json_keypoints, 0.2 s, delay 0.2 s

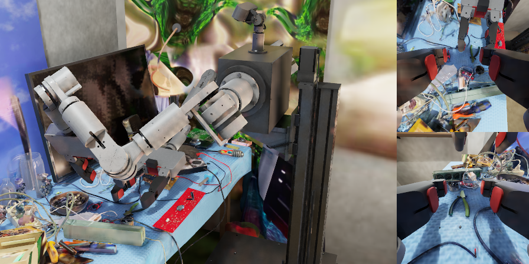R 376 280 56, 9 96 -27, 100 -9 0, 106. L 431 339 151, -3 -57 -82, -100 1 2, 106. Camera -420 1593 866, 35 -87 -34, -93 -37 0
{"right": {"points": [365.6, 165.3, 88.6, 313.2, 285.9, 56.0, 438.7, 274.6, 55.8]}, "left": {"points": [434.5, 407.8, 249.5, 368.6, 339.6, 152.8, 494.3, 338.1, 150.0]}}

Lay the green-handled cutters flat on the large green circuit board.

{"right": {"points": [359.7, 170.3, 78.1, 325.8, 291.0, 45.1, 422.9, 278.7, 45.6]}, "left": {"points": [434.4, 407.8, 249.5, 368.5, 339.6, 152.7, 494.3, 337.9, 150.0]}}
